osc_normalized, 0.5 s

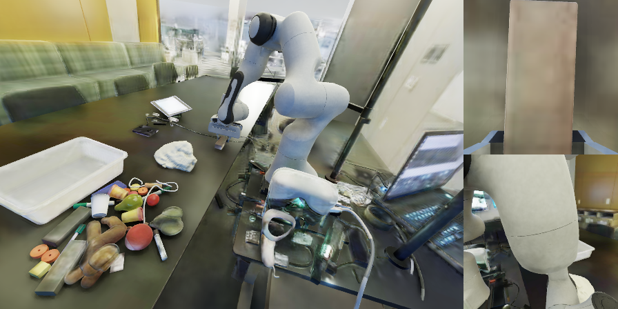R 362 -349 38, -1 2 -100, 100 5 0, 43. Camera 99 640 587, 16 -83 -54, -95 -28 14

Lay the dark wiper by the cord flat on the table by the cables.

[0.000, 0.001, -0.001, 0.000, 0.000, 0.000, 0.03]
